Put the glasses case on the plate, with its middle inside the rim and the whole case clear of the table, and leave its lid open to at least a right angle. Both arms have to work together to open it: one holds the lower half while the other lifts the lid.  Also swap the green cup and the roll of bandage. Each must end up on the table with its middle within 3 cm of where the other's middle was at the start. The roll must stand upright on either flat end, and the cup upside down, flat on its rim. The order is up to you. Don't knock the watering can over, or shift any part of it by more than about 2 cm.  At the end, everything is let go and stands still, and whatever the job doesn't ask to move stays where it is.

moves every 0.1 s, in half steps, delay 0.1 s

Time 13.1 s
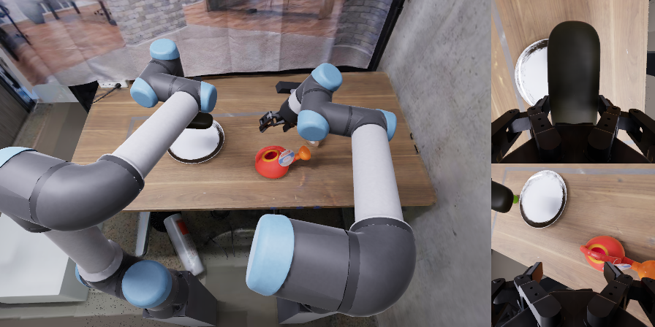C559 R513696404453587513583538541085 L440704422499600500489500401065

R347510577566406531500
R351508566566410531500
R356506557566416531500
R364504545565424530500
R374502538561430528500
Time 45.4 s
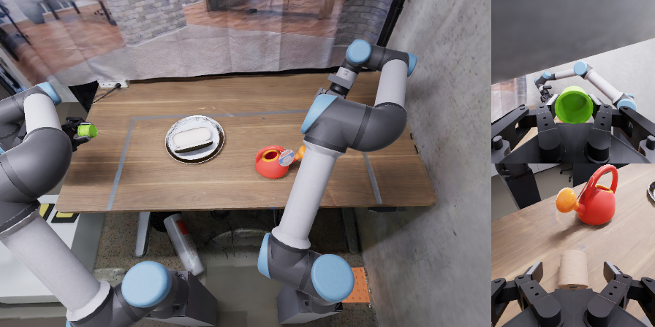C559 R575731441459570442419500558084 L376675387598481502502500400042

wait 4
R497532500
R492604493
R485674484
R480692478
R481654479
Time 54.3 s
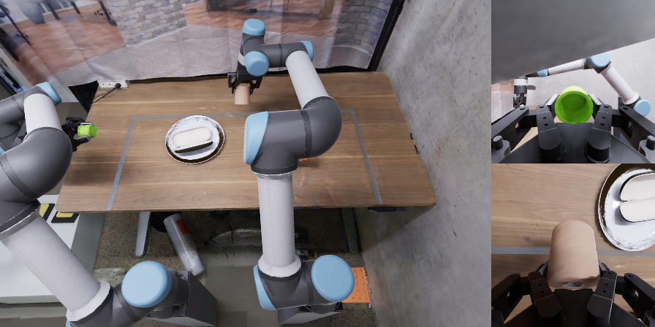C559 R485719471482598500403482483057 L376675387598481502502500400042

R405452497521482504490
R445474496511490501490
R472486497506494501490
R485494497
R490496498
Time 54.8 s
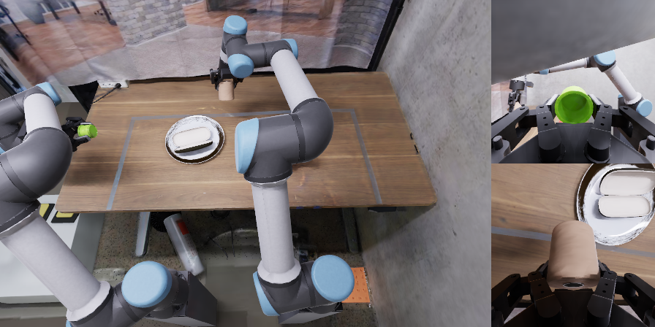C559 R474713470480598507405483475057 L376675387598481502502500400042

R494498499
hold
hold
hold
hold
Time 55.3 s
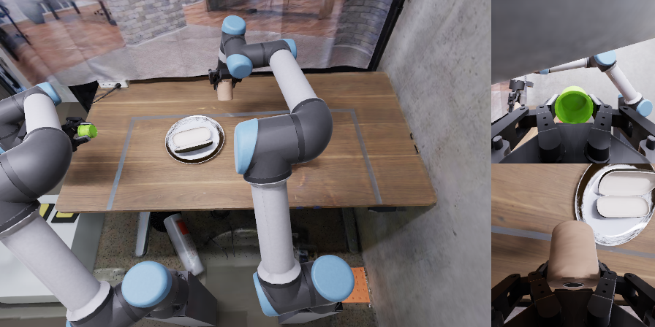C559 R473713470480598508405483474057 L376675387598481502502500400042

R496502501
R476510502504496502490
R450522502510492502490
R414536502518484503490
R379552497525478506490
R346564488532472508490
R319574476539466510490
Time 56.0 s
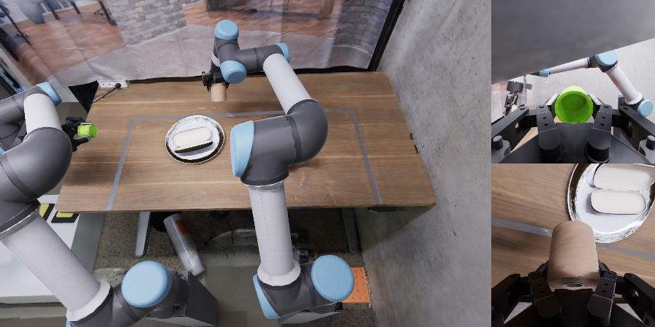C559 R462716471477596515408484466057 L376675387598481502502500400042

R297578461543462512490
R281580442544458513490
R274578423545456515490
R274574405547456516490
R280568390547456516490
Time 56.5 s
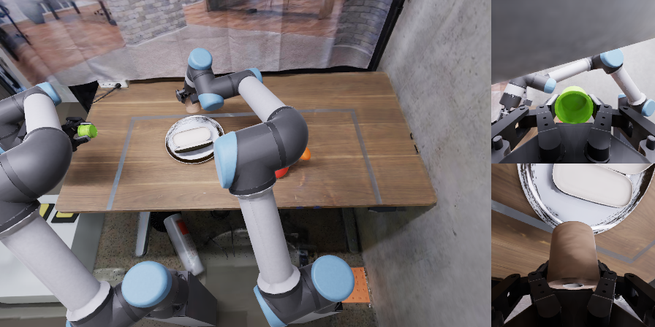C559 R430726464466589531418488444057 L376675387598481502502500400042

R293560377545458518490
R313554370542462517490
R336546370538464515490
R362538377533470515490
R392532395526476513490
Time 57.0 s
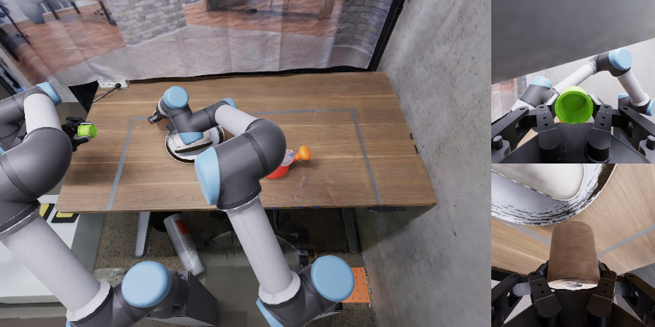C559 R401733446451577542432497427057 L376675387598481502502500400042

R423526421519482511490
R452522446512488506490
R474518467505492503490
R488516482
R497514490
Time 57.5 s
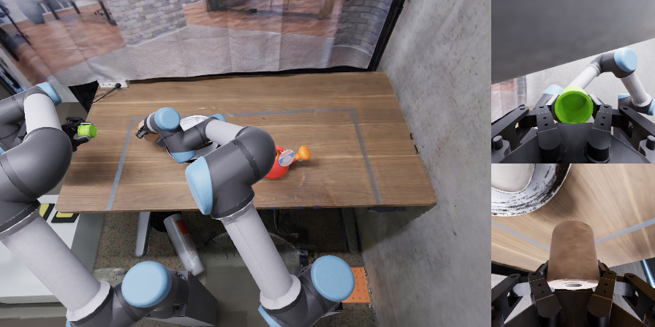C559 R392734437444571544438500421057 L376675387598481502502500400042

R501514494
R502514496
R500512497
R502510499
R502506499
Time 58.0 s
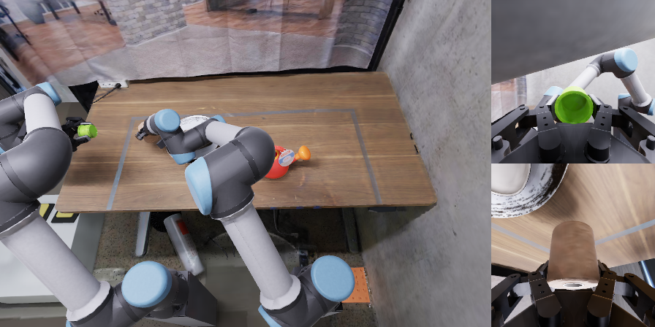C559 R391736436444571543439500421057 L376675387598481502502500400042

hold
hold
hold
hold
R500496503
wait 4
R500510500
R500522500
R500534500
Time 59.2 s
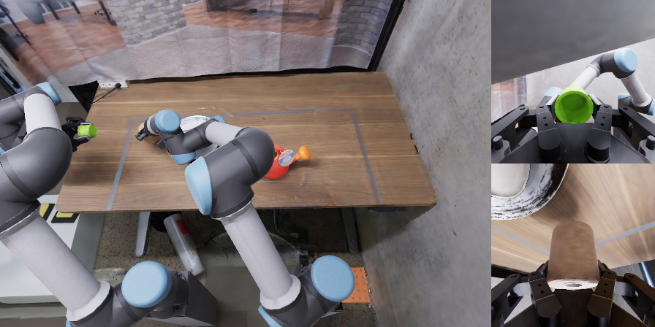C559 R392736436444571543439500421057 L376675387598481502502500400042

R500544500
R500550500
R502552499
R502554499
R502554499
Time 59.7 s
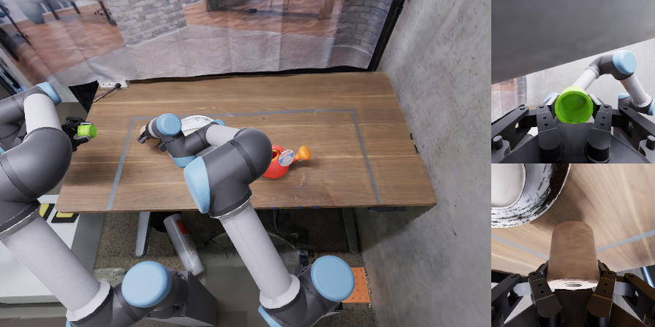C559 R391742436444571543439500421057 L376675387598481502502500400042

R502542499500502500528
R502530499500502500528
R502520499500502500528
R500512497500500500528
R500510497499500498527
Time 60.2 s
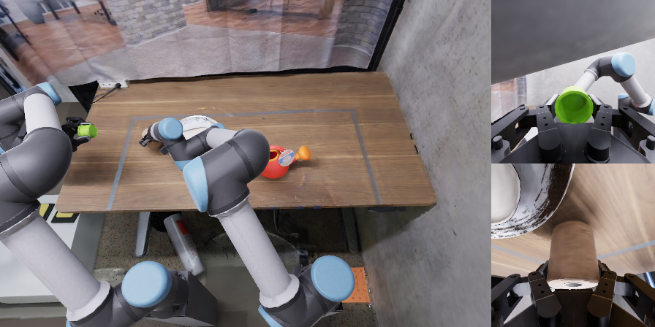C559 R391747436444571544438500421073 L376675387598481502502500400042

R500508497499500498512
R503494495
R507480492
R510468490
R511454491
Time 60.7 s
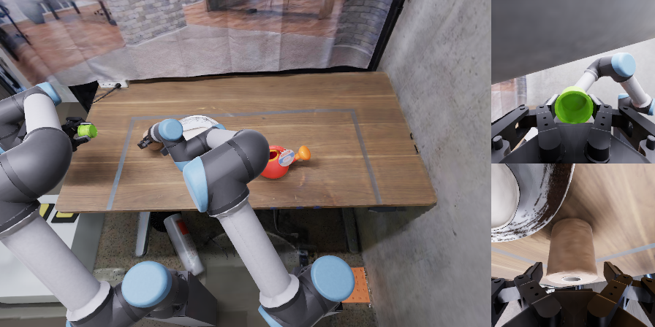C559 R392747436445571543438500421085 L376675387598481502502500400042

R511448491
R514444492
R514442492
R514442492
R512452496
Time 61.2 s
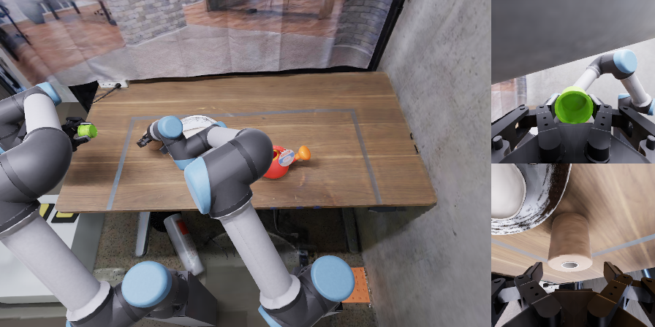C559 R393741434445571543438500421085 L376675387598481502502500400042

R509464498
R507474502
R505480503
R504486505
R503492503
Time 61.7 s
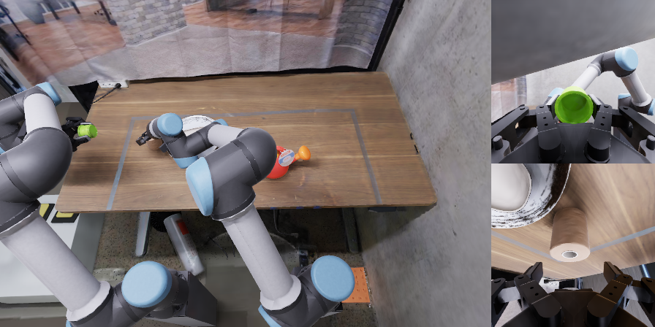C559 R394737433445571543438500421085 L376675387598481502502500400042

R503496503
hold
hold
R500504500
R497504500
R497504500
R499504498
R499504498
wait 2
R497500497500500503500
R495490494496502508500
R490476488491506515500
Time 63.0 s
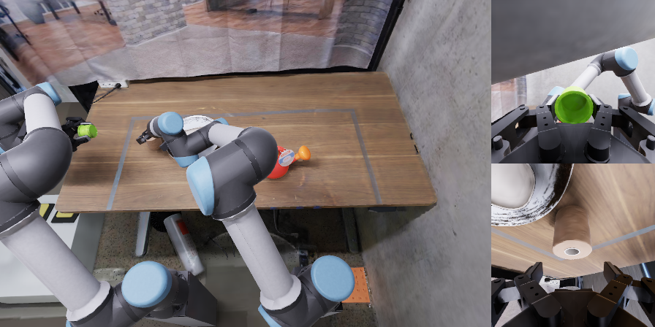C559 R395736433444571543438500421085 L376675387598481502502500400042

R484458480484510525500
R481436469478512536500
R477416462468516546500
R477396452461518554500
R476380442454518560500
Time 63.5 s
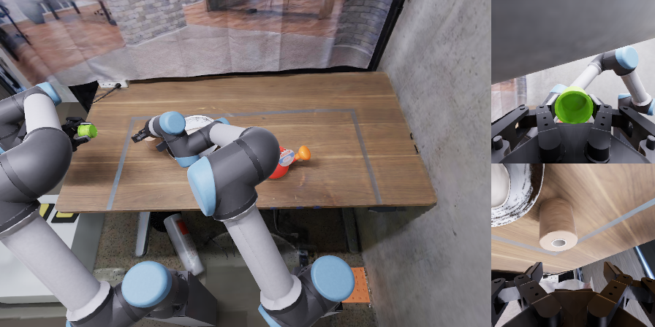C559 R391729429435565539435480426085 L376675387598481502502500400042

R477368434446518564500
R480358424440516566500
R485350414436512567500
R490346405432508565500
R498344399429504562500
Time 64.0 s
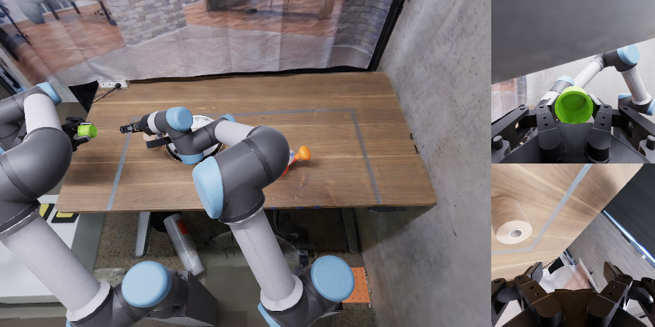C559 R388710418418551528443440444085 L376675387598481502502500400042

R504346394428500558500
R510350392427498553500
R516358392430494546500
R520368394433492541500
R524382399438490535500
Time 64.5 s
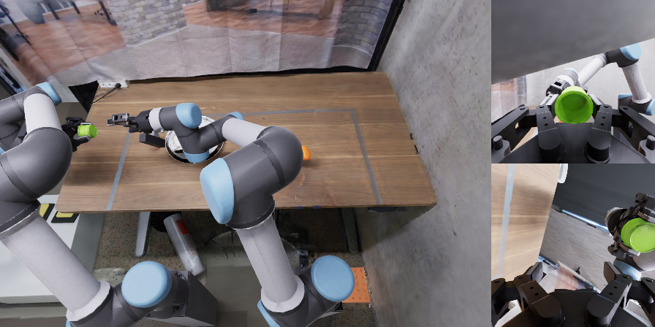C559 R388688402406533512465410473085 L376675387598481502502500400042

R526396407444488530500
R524412419452488523500
R523428433463490517500
R519446451473492511500
R513464469483494508500
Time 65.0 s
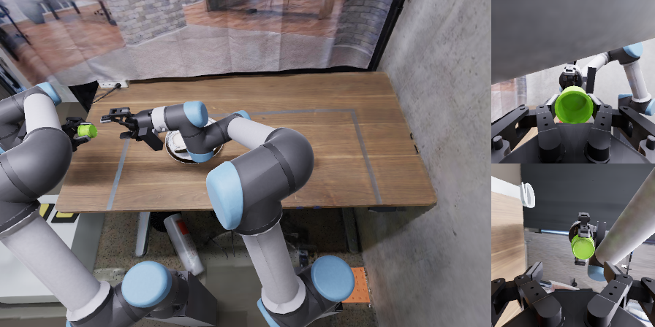C559 R391675389402522499478402496085 L376675387598481502502500400042

R510476484491498505500
R507484492
R506490498
R504492499
R504492499
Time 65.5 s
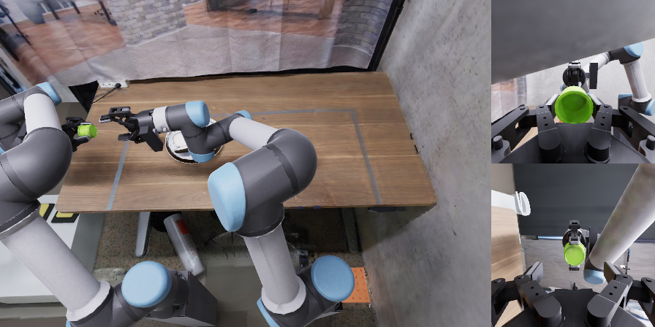C559 R392673387402520497480402500085 L376675387598481502502500400042

R504494499
R503494500
hold
hold
hold
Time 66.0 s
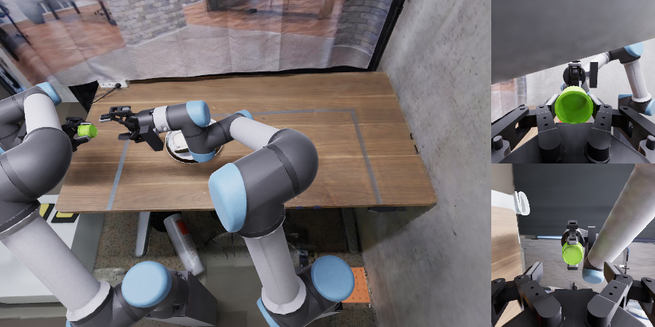C559 R392672387402519498481402500085 L376675387598481502502500400042

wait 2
R461510503
R390524501
R351532497
R367528494
R403522494
R442514492
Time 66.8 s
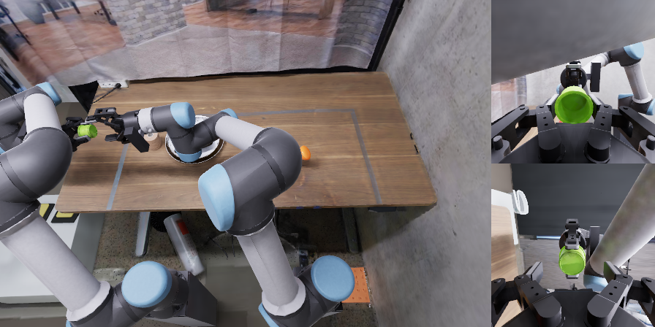C559 R377675387402520498480402500085 L376675387598481502502500400042

R471510495
R485506497
R492504496
R497502500
hold
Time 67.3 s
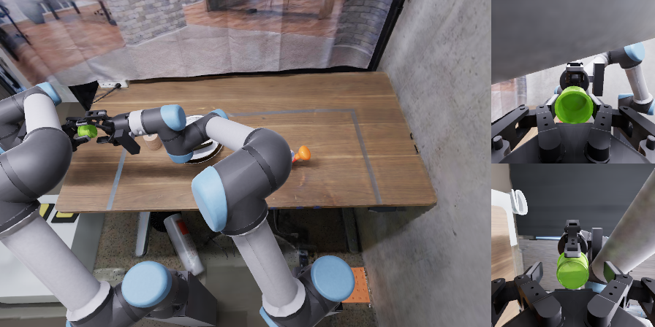C559 R373676387402520498480402500085 L376675387598481502502500400042

hold
R506500501
R506500501
R503500500
R504498502
R503496500
R503496500
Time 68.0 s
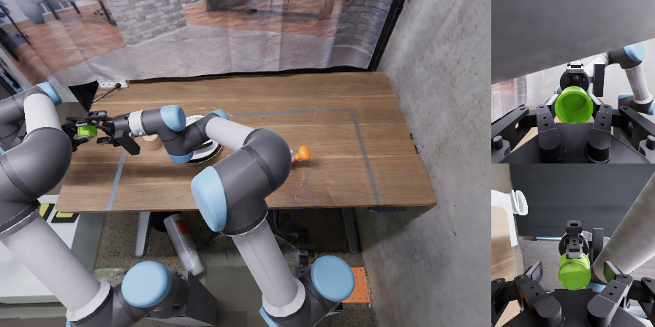C559 R373676387402520498480402500085 L376675387598481502502500400042

hold
hold
hold
R500500500500500500465
R498500501500500500465
R498500501500500500465
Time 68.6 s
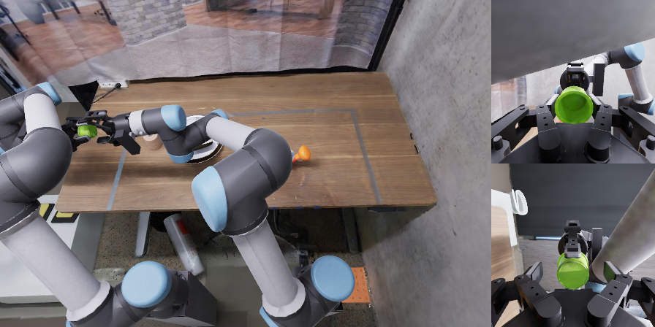C559 R374676387402520498481402500085 L376675387598481502502500400042

hold
R498500501500500500475
R498502501500500500489
hold
hold
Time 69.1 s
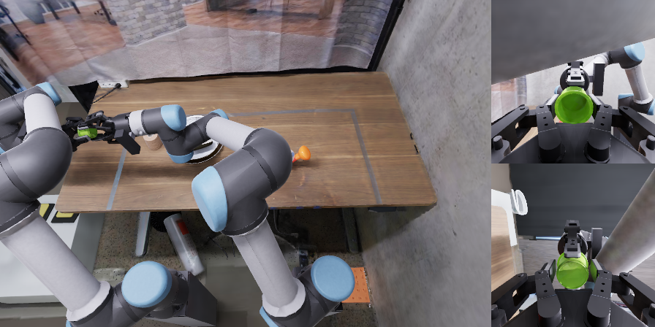C559 R373676387402520498480402500050 L376675387598481502502500400042

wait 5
R502500499500500500493
R502498499500500500493
R504498499500500500460
R504498499500500500460
R504498499500500500460
R504496499500500500460
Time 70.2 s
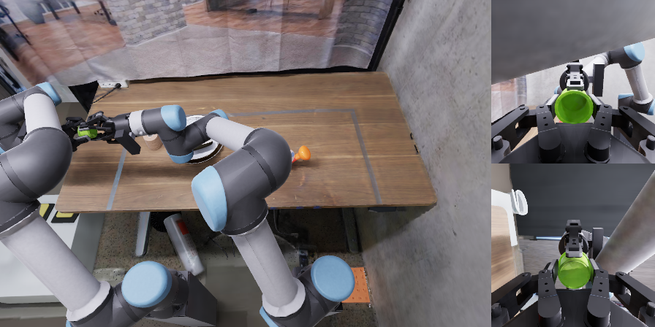C559 R374676387402520498480402500038 L376675387598481502502500400042

R504498499500500500461
R503498500500500500461
R502498499500500500461
hold
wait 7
L498500501500500500533
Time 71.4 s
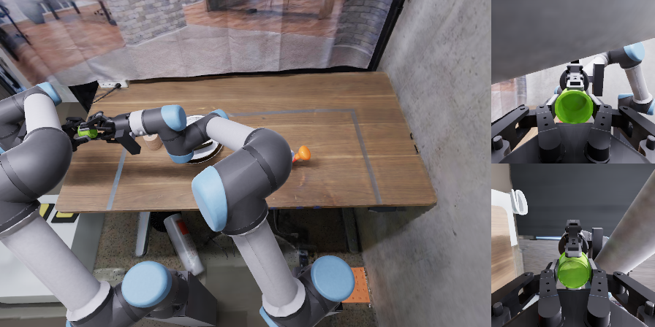C559 R374676387402520498480402500038 L376675387598481502502500400042

L498498501500500500533
L498498501500500500533
L498498501500500500533
L500498500500500500530
L499500498500500500515
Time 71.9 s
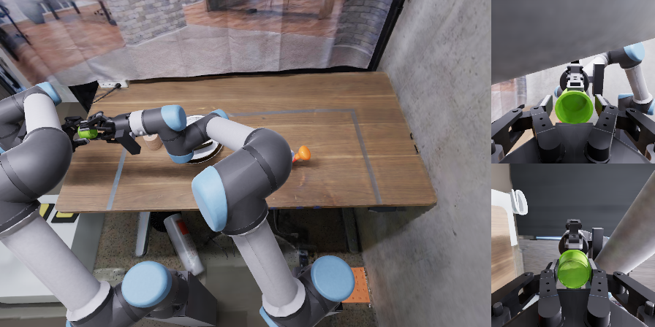C559 R374676387402520498480402500038 L376675387598481502502500400074

hold
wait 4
L478504502
L432512501
L386524499
L374526496
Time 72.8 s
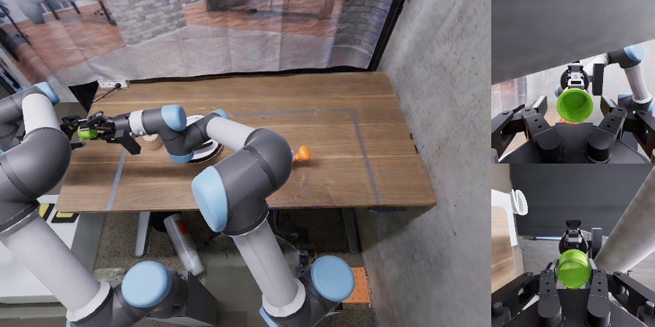C559 R374676387402520498480402500038 L372675387598481502502500400075

L399522496
L432516496
L463510499
L482506499
L493504501
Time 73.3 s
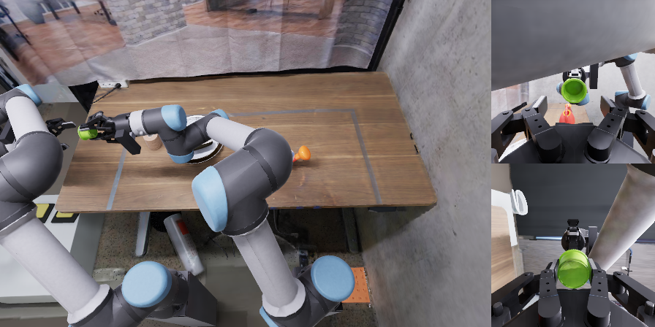C559 R374676387402520498480402500038 L359678387598481502502500400075

hold
hold
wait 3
R508506517499502498490
R532520562492514493490
R569544630485530484490
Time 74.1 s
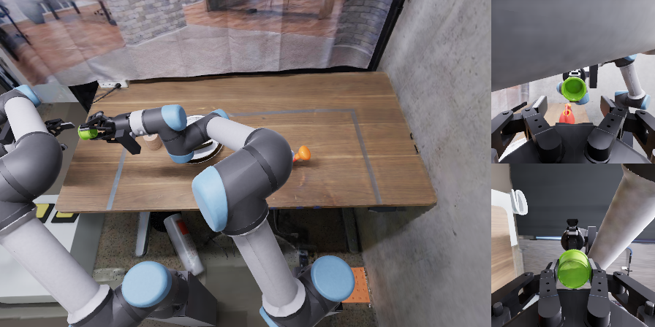C559 R374676388402520498480402500038 L359679387598481502502500400075

R624578708473552473490
R613570684476546476490
R670598733468562467490
R638576674474546474490
R707608718465564466490
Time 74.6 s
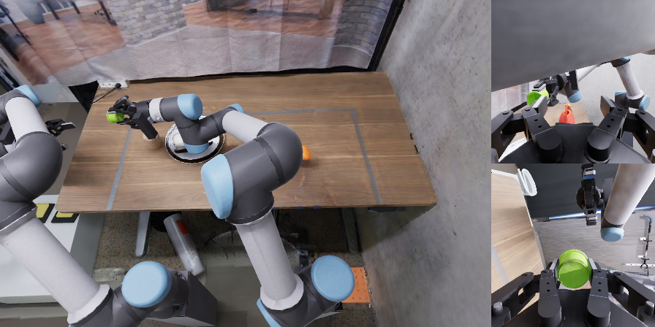C559 R392687416408533518470406518038 L359679387598481502502500400075

R667586666473550473490
R754622706460568463490
R705596656469554471490
R659574611477540478490
R739606631465556469490
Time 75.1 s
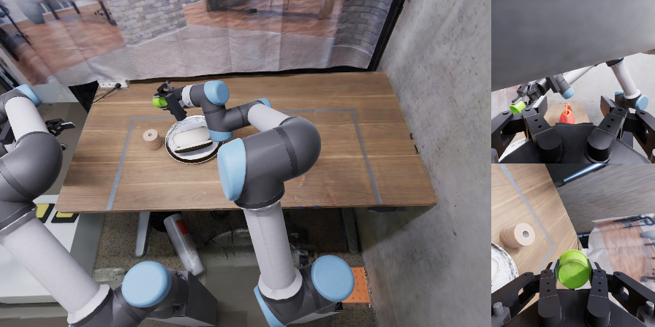C559 R422702444423552537465417543038 L359678387598481502502500400075

R692584597473544476490
R806628621456566464490
R749602589463552470490
R692578563471540477490
R772606553459552469490
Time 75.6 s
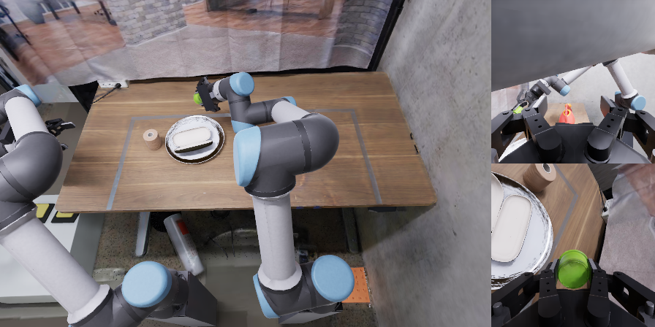C559 R457717460443569544468432566038 L359678387598481502502500400075

R715582534468542477490
R823618522451560465490
R758592508460548473490
R698570500471536480490
R758586472459546474490
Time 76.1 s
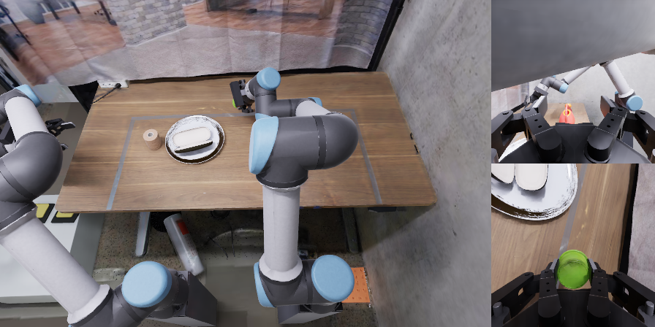C559 R494731465465585540478451584038 L359678387598481502502500400075

R701566472468536480490
R780588436452550472490
R721568443462538479490
R767578408451546475490
R700556423462534482490
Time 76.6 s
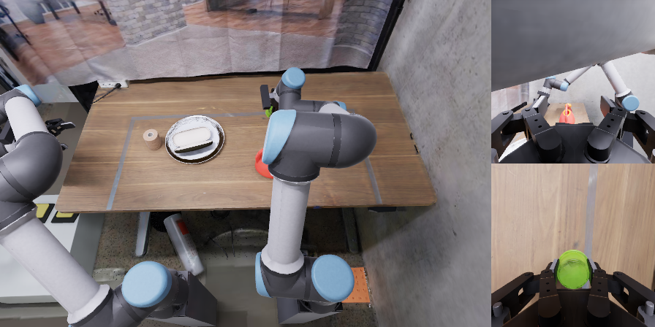C559 R529743459483595528492471595038 L359678387598481502502500400075

R726560395455540480490
R723556379452540479490
R675542398462530485490
R657536399463528486490
R617524419471520490490
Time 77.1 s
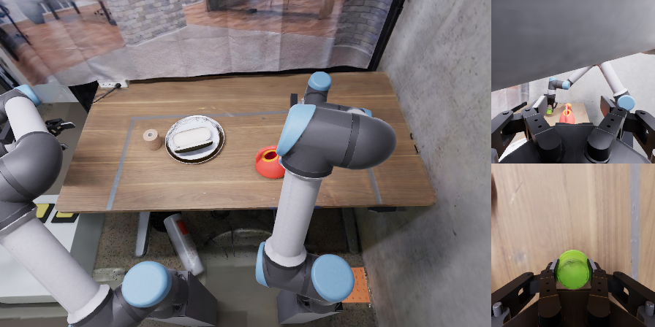C559 R561751444496600508509493599038 L359678387598481502502500400075

R579516442481514492490
R548508461488510494490
R526504479495506497490
R511502488
R505500493
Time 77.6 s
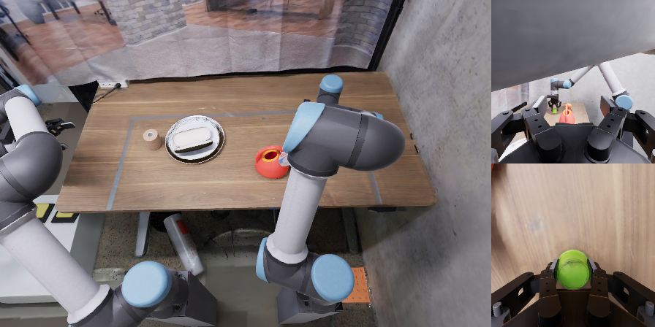C559 R570753437500600500515500599038 L359678387598481502502500400075

R502500496
hold
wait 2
R500504503
R500510503
R500514503
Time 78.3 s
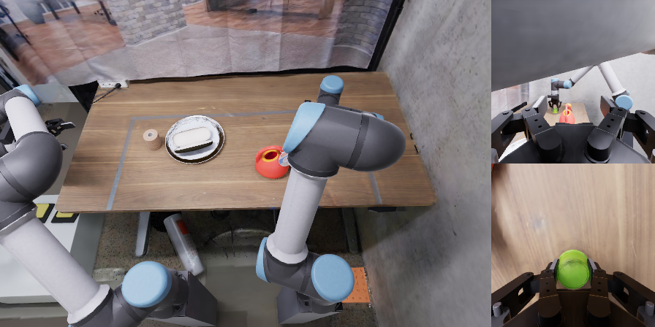C559 R571753436500600500515500599038 L359678387598481502502500400075

R500518500
R500520500
R499520498
R499516498498498501536
R499512498498498501536
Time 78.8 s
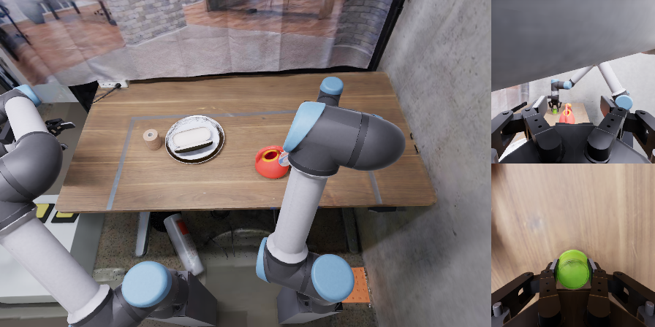C559 R571755436500600500515500599038 L359678387598481502502500400075

R499510498498498501536
R499508498498500501536
R497508500498500501535
R498506501498500501520
R498504501498500501506
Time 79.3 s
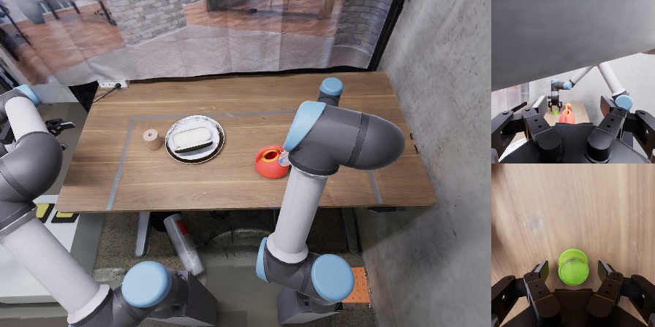C559 R571756436500600500515500599074 L359678387598481502502500400075

hold
hold
hold
hold
hold
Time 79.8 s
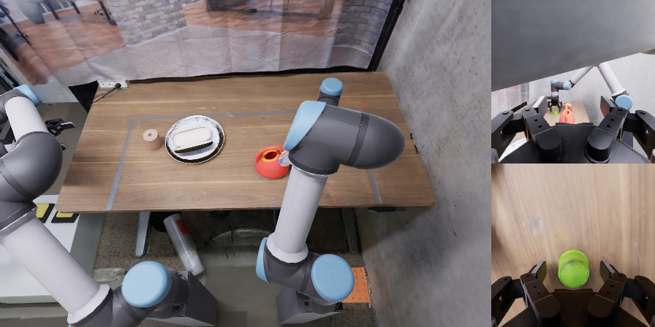C559 R571756436499600499515501599075 L359678387598481502502500400075

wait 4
R500488500
R500476500
R500470500
R500472500
R500480500
R500488500
R500492500
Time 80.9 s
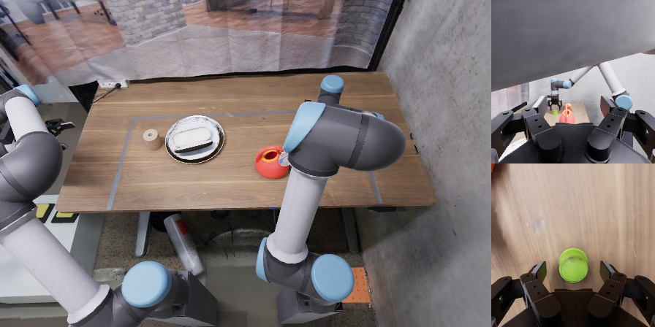C559 R571753436499600499515501599075 L359678387598481502502500400075

R500494500
R500496500
hold
hold
R501472502
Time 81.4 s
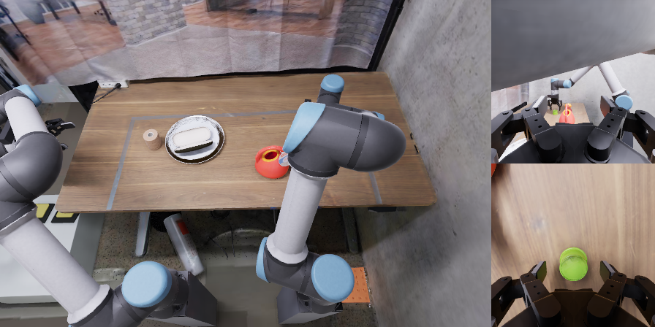C559 R571752436500600499515501599075 L359678387598481502502500400075

R503416503
R501360502
R500344500
R500374497
R500416497
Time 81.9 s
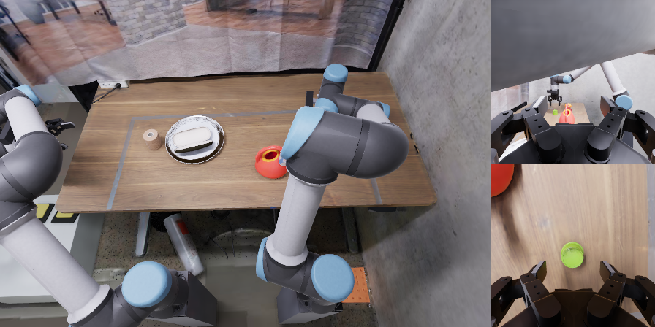C559 R571737437500600499515501599075 L359678387598481502502500400075

R500454497
R499478498
R500492500
hold
hold
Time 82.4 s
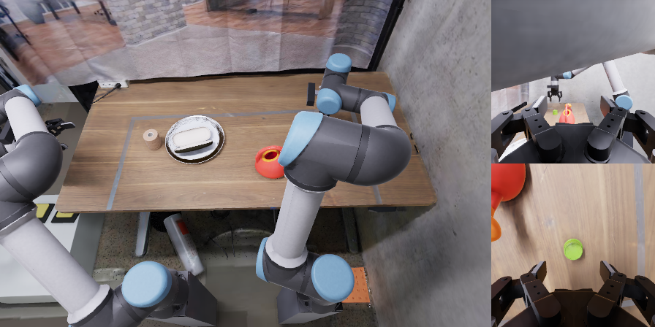C559 R571731436500600499515501599075 L359678387598481502502500400075

hold
hold
hold
hold
hold
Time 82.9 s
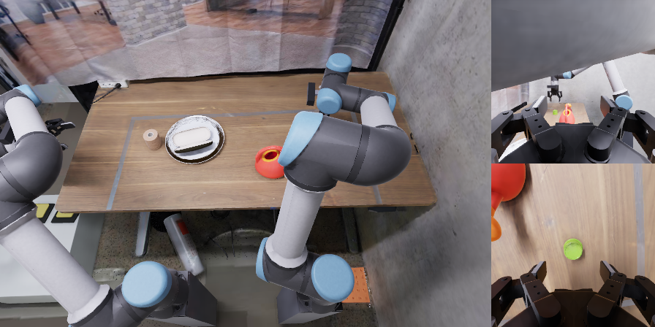C559 R571731436500600499515501599075 L359678387598481502502500400075

hold
hold
hold
hold
hold
